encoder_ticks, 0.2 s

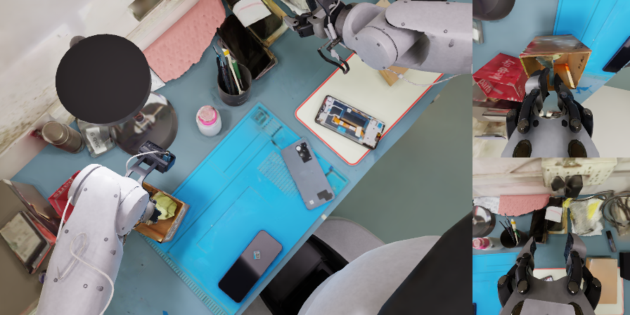R joints -32 -11 24 -113 -6 34 26, 506 -359 224, 76 0 -65, 0 -100 0, 59. L joints 0 -56 9 -87 11 -20 -73, 432 154 147, -1 -1 -100, -96 -29 1, 8. Camera 271 45 998, 12 -12 -99, -69 -72 0
1685,1919,2323,761,1976,2440,2347,59,2049,1412,2145,1063,2177,1825,1215,8

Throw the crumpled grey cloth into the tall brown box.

1685,1919,2323,761,1976,2440,2347,60,2056,1397,2177,1084,2192,1828,1248,0
